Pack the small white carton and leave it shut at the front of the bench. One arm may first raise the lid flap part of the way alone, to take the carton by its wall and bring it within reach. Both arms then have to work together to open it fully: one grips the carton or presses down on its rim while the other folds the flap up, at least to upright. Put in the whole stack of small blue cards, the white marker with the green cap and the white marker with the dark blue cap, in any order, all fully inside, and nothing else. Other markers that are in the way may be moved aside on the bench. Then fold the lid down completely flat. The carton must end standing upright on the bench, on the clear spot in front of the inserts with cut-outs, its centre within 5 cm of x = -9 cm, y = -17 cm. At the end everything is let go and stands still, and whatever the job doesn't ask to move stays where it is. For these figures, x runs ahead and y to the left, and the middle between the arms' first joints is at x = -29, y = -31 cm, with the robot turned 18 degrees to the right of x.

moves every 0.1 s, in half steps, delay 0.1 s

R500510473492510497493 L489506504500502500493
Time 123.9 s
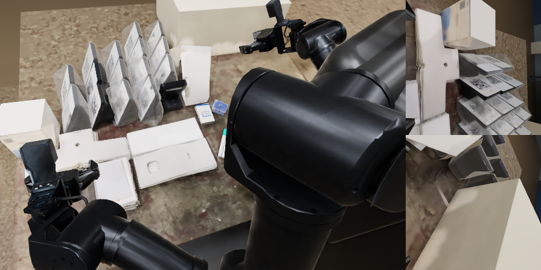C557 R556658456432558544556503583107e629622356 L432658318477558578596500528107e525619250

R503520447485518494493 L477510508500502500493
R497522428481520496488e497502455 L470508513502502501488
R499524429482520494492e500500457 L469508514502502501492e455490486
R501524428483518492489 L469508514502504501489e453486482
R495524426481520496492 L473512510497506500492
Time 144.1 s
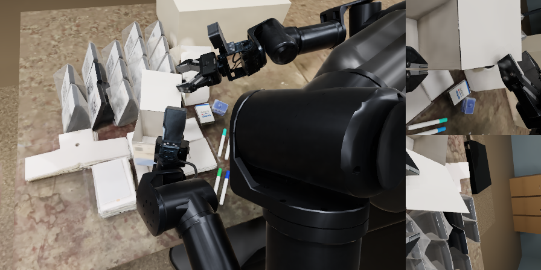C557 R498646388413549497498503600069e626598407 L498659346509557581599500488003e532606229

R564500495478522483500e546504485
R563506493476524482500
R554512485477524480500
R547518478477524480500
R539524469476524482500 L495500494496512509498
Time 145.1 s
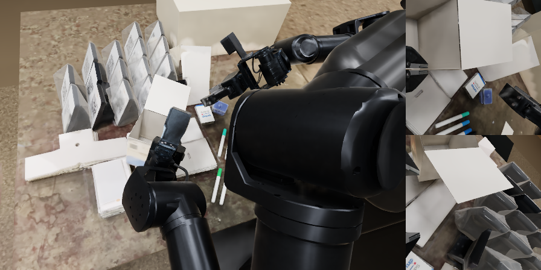C557 R521656376436577504547534582069e636604398 L495660341515566573593516466003e519601225

R529532459476524482490 L484496488492528524498
R530534460474524481490e507530455 L483494490494528525498
R531534459474524481493e506530452 L484496488493526522498
R530534457474524481500 L484496488493526522498
R530534457474524481500 L483496490492526524498
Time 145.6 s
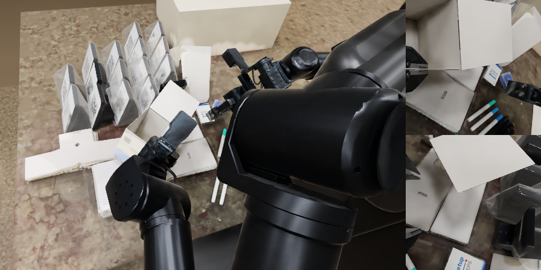C557 R528664367451587499569540561060e637610389 L492660336518576563577529443003e506595223

R530534460477524480500 L484496488490526523498
R530536457477524480500 L484494488493528522498
R528536456474524481500 L483496490493528522498
R525536456474526481500 L488498493495514514498
R523538457476526479500 L493496502499504504498
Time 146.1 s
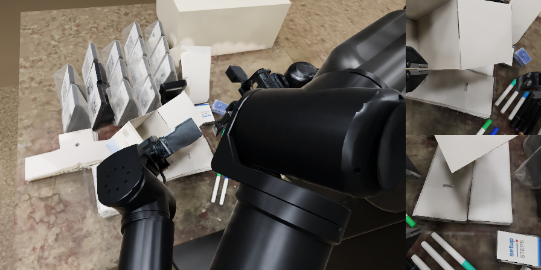C557 R535672357465593490586536535060e638615379 L489661332516583553557536426003e497589222

R521540453474524481500 L496494505
R517540455474524481500 L496496505
R515542454476524479500 L495496506
R511542453477524480500 L495496506
R509544452476524479500 L496496505
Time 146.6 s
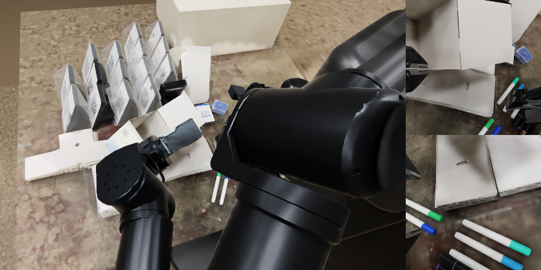C557 R539682346478594476596525509060e636619369 L489660332516583553557536426003e496588222

R506546452476526479500
R503542457479524482500
R505536461481518486500
R504530468484516488500
R502518484490510493500
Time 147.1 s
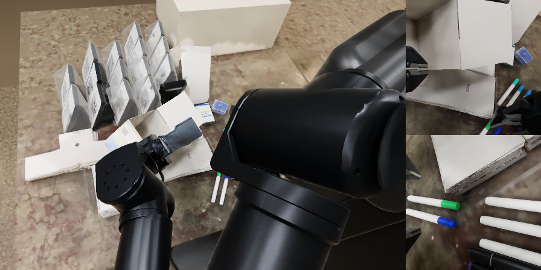C557 R540692336486592462599510488060e632621360 L489660332516583553557537426003e496589223

R501512486492508494500e490500510
R501514486492508494500e490500513
R503516490495506494500
R502514491495506494500
R498510489495506496500
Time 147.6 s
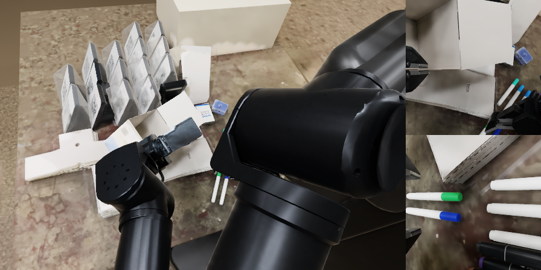C557 R541695333488590457598504481060e630622360 L489660332516583553557537426003e496589223

R500508490495506496500
R501508488494506495500e493500512
R500510490494506495500e492500517
R501510498
R502506501
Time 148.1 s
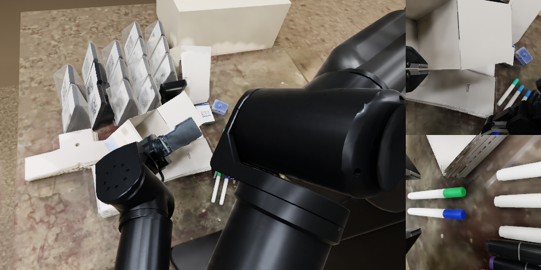C557 R540697331489588454597500477060e628622361 L489660332516583553557537426003e496589223

hold
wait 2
R499522494500500500493
R496544489500500500493
R496542489
R496532495
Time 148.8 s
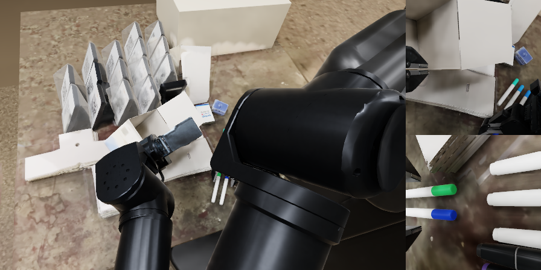C557 R540704330489588454597500477054e626622360 L489660332516583553557537426003e496589223

R498516499500500500460
R498504499500500500460
R497498498500500500460
R500500497500500500476
R500500497500500500477
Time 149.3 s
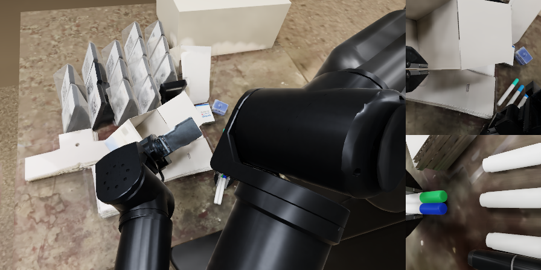C557 R540706330489588455597500477024e625623360 L489660332516583553557537426003e496589223

R498500499500500500477
R498490499
R500480500
R500456510507488508490
R502440521513478512490e520490540
R498454516510482510490e514492538
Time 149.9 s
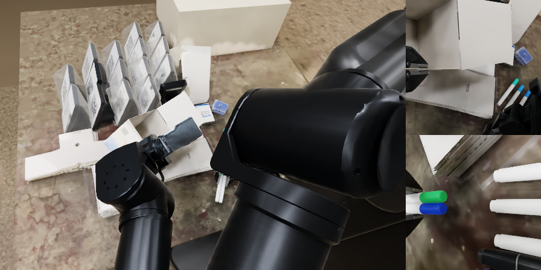C557 R540700330489589456598503482024e626622362 L489660332516583553557537426003e496589223

R499458524514480511490
R505450534518472513490
R504450541517470518490
R504458548520470517490
R508460549520470517490
